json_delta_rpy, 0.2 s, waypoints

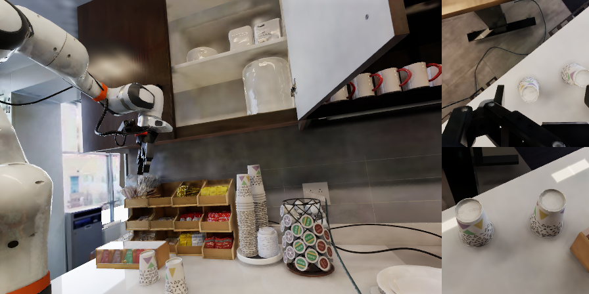R 351 160 452, -22 -2 -98, 22 97 -7, 87. Camera -14 -610 449, 71 69 9, 70 -71 -10

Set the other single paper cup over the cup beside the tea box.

{"arm": {"position": {"x": 4.8, "y": -12.5, "z": -29.6}, "rotation": {"roll": 5.4, "pitch": 2.4, "yaw": -8.2}}}
